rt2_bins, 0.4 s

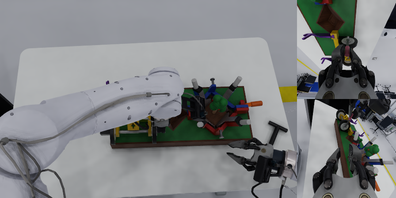R 331 -184 158, 37 91 -18, 85 -26 45, 22. L 420 18 174, 3 -2 -100, -100 6 -4, 13. Camera 139 72 1019, 39 -2 -92, -6 -100 0

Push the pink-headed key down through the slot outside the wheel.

0 128 128 128 128 128 128 202 129 127 128 128 128 128 255
